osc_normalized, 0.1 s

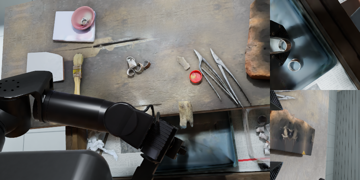R 365 -339 145, 76 22 -61, 25 -97 -3, 103. L 180 -22 -97, 1 0 -100, 45 89 0, 26. Camera 142 -202 869, 20 31 -93, 6 -95 -30

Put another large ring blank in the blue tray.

[0.000, 0.000, 0.000, 0.000, 0.000, 0.000, -1.00, 0.001, -0.004, -0.003, 0.000, 0.000, 0.000, 0.74]
